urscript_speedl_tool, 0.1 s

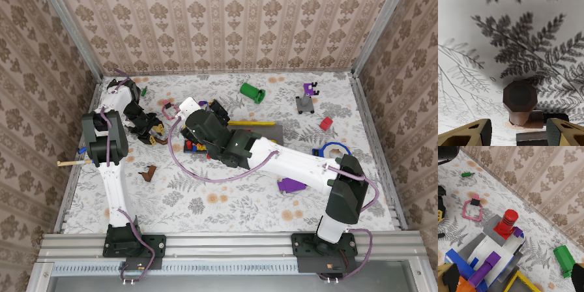R -76 669 479, -31 41 86, 76 -43 48, 79. L -271 917 555, 40 89 -22, 44 2 90, 39. Camera 948, -3 87 49, 100 3 0

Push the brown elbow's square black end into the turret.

speedl(in_tool([0.000, 0.000, 0.000, 0.00, 0.00, 0.00]), a=5) # right
rq_move(37) # right
speedl(in_tool([0.002, 0.002, 0.021, 0.00, 0.00, 0.00]), a=5) # left
rq_move(146) # left
